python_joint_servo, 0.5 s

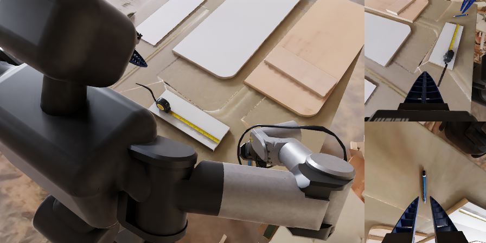R joints -55 -78 82 -100 108 -40 -74, 357 -325 39, 15 7 -99, -46 89 -1, 28. L joints -29 59 -22 -81 -79 -62 -22, 443 222 142, 26 -66 -71, -93 -37 0, 0. Camera -102 -323 959, 42 28 -86, 54 -84 -1
right.servo_j([-0.967, -1.364, 1.439, -1.753, 1.879, -0.705, -1.285])
right.gripper.move(0.028)
left.servo_j([-0.512, 1.035, -0.388, -1.408, -1.373, -1.091, -0.376])
left.gripper.move(0.000)

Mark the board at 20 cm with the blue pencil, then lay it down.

right.servo_j([-0.951, -1.352, 1.440, -1.734, 1.890, -0.680, -1.290])
right.gripper.move(0.022)
